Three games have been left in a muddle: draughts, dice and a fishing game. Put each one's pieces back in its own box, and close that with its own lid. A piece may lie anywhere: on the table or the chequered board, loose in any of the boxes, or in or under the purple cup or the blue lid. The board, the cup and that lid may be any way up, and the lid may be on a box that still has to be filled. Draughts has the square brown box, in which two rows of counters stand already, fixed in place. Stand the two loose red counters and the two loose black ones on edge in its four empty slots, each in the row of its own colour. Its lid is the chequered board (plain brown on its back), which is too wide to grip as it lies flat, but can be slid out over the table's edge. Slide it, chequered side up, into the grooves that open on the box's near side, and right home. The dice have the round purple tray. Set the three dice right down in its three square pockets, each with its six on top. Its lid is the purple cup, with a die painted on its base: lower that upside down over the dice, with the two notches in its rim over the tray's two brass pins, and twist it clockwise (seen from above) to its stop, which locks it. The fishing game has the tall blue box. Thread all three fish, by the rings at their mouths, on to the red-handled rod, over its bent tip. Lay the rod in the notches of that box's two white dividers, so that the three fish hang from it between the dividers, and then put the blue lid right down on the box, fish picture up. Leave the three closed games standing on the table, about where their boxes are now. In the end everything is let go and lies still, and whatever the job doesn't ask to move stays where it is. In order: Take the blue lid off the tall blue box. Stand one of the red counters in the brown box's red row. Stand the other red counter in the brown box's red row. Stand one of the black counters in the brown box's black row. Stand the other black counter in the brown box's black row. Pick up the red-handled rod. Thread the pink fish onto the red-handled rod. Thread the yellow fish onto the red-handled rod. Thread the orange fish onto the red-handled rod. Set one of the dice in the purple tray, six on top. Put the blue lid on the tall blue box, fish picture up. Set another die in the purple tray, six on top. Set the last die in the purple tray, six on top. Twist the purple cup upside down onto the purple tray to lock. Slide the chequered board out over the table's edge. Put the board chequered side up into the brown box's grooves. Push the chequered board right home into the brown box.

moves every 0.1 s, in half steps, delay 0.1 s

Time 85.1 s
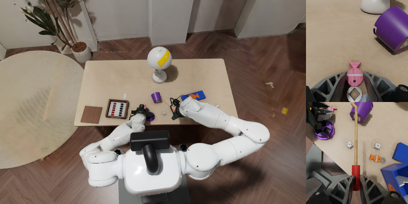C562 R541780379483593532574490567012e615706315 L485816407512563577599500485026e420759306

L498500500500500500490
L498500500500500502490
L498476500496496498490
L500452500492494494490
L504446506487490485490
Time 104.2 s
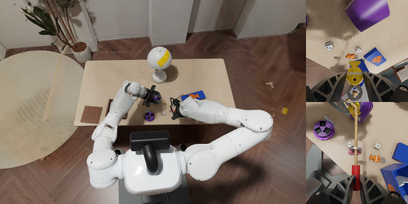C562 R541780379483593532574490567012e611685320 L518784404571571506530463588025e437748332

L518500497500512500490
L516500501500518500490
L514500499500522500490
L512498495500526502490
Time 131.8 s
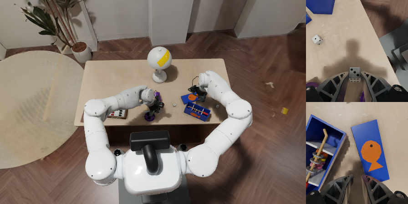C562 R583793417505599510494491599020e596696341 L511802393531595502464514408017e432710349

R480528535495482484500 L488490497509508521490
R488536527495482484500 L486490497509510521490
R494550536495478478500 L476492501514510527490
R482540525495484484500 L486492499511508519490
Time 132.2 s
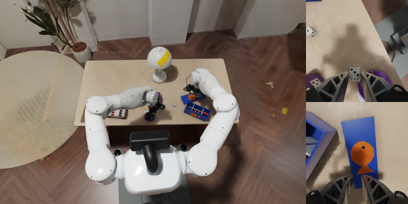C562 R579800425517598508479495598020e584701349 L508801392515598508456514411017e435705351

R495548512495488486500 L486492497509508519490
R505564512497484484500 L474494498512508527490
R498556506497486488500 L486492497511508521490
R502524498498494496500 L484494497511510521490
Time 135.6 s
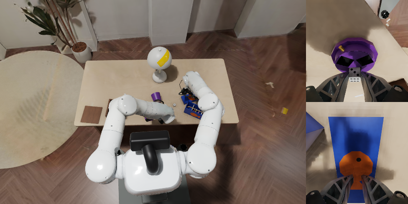C562 R580810427524597508470499595020e575708354 L493810392456580542430499429017e467703351

L500506492
hold
hold
L500500498500500500514
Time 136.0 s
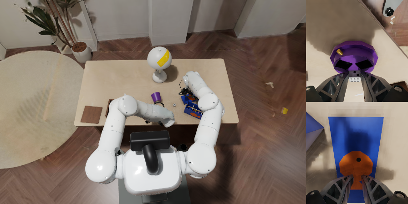C562 R580810427524597508470499595020e575708354 L493810391457579543430500429018e467703351

L500498498500500500510
L500500498500500500506
hold
hold
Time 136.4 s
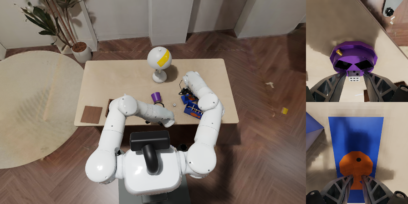C562 R580810427524597508470499595020e575708354 L493810391456579543430500429026e467703351

hold
R500500500500500500540
R500500500500500500540
R500500500500500500540
R500500500500500500531
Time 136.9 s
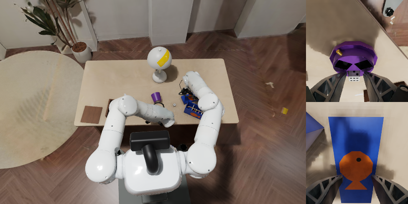C562 R580810427524597508470499595064e575708354 L493810391456579543430500429026e467703351

R500500500500500500519
R500500500500500500507
hold
hold
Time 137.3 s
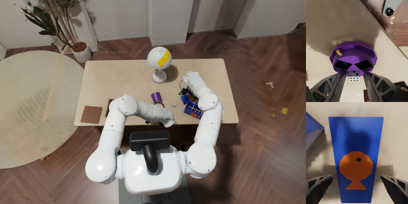C562 R580810427524597509470499595082e574709354 L493810391456579543430500429026e467703351

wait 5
R500508500
R502514500
R502518500
R502514500
R500514500
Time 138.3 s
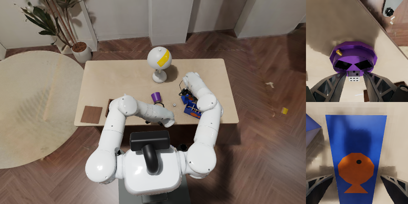C562 R580813427525597509470499595082e573711354 L493810391456579543430500429026e467703351

R502514500
R500514500
R500508500
hold
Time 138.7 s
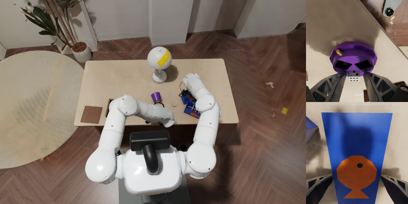C562 R580815427525596508470499595082e572713354 L493810391456579543430500429026e467703351

hold
hold
R498498502498502500474
R500498500498502500474
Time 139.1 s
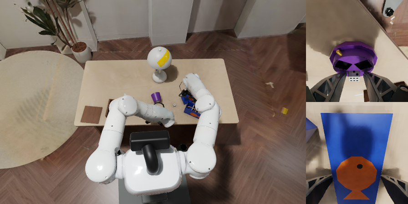C562 R580815427525597508470500596069e572713354 L493810391456579543430500429026e467703351

R500500500500500500484
R502500498500500500490
R502500500500500500490
R502500500500500500490
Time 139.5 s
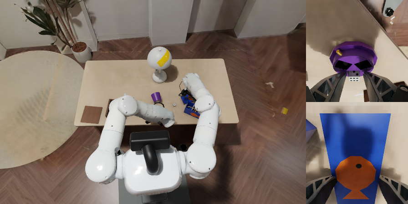C562 R580815427524597508470499595067e572713354 L493810391456579543430500429026e467703351

hold
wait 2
R500472498500504500490 L506474494500502498540
R500442498500508500490 L515450489500502494540
R500418496502522500490 L527438490499508482540
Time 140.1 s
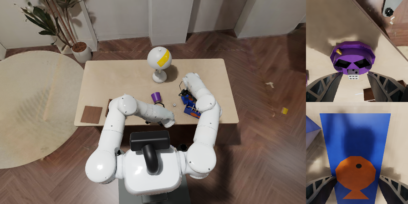C562 R581810426525597507473500596067e574709353 L494806389458580544429501430059e464700352

R499414486502532500490 L533442488500512472525
R496418470502534502490 L541448486500514470513
R496424460502534502490 L549452485500516470500
R499436452500532502490 L551458487500516470500
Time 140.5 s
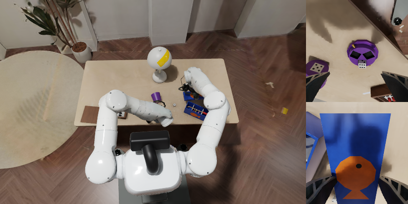C562 R581795419526596500498500600067e582699351 L503796387480586547424516437084e454693352

R497446448500530502490 L547462487500514472500
R498462462502520500490 L533474492499510480500
R499470458502520500490 L535474492499510480500
R499472442500526500490 L543468491499510476500
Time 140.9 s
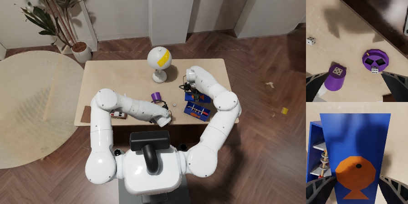C562 R581786408526597495520500598067e590691345 L512789385501588547423530445084e445691352

R501478454500520502490 L535474492499508482500
R499492456500520502490 L531476490499510482500e476494495
R501502450502524500490 L535474490499510480500
R501504452502520500490 L530472494499508482500
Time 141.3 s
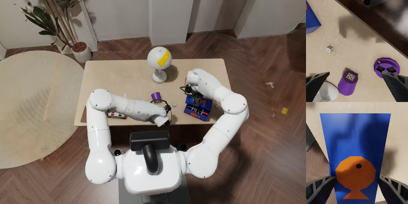C562 R582786398525597491536500593067e596690341 L519784382515587546424540450084e440691351

R498500474500510502490 L518482497499504488500
R496510492500506502490 L504494498
R498518496502508500490
R500522494500508500490
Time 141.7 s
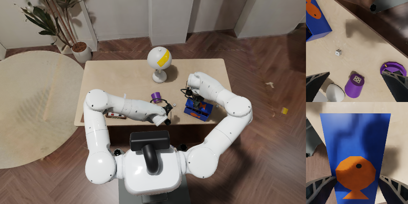C562 R582788395523597490541500591067e598691339 L520783382519587546425543450084e437691351

R498518494500506500490
R500516498502506500490
R498514498
R500514496500504500490e494496506
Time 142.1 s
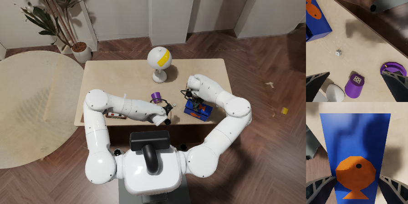C562 R582791394523597489543500590067e598693339 L520783382519587546425543450084e437691351

R498512498500506500490e492494508
R504508500
hold
hold
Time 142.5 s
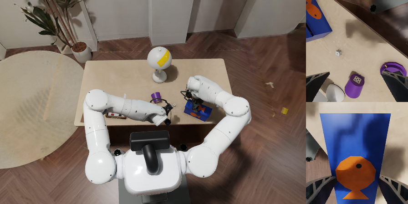C562 R582794393523597489546500589067e598693339 L520783382519587546425543450084e437691351

hold
hold
R494500500509500490490
R488504497517500481490
R488506495511496487490
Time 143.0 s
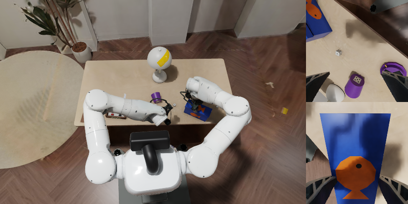C562 R579795393527596494547492588067e596690340 L520783382519587546425543450084e437691351

R506506498505498490490e471468516
R510508501e479480511
R512502507
R516502507
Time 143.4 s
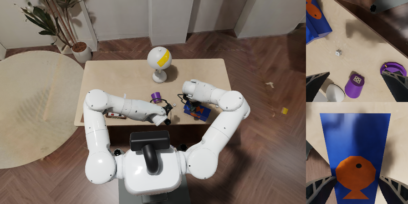C562 R580796393530595496546489588067e591684343 L520783382519587546425543450084e437691351

R516504503498498500490
R508506500494498508490e477482511
R502508502489500511490e469482516
R508500504494500504490
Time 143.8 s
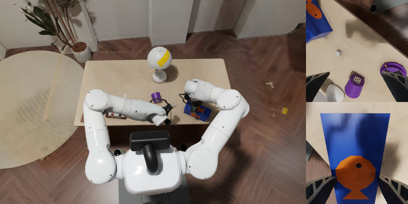C562 R581797393525596492545495589067e589683344 L520783382519587546425543450084e437691351

R506498504
hold
hold
R500504502498500504490
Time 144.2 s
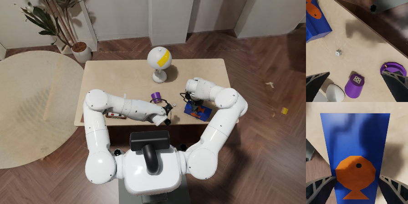C562 R582797394525596491546496589067e587683345 L520783382519587546425543450084e437691351

R500510502496500506490
R502512500
R502512500
R500506500e488496507
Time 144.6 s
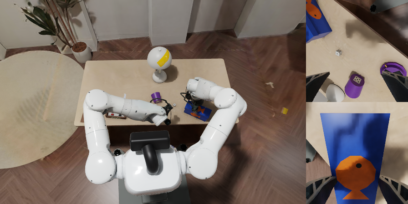C562 R582799394523597489546499589067e586683346 L520783382519587546425543450084e437691351

Re488494505
hold
hold
hold
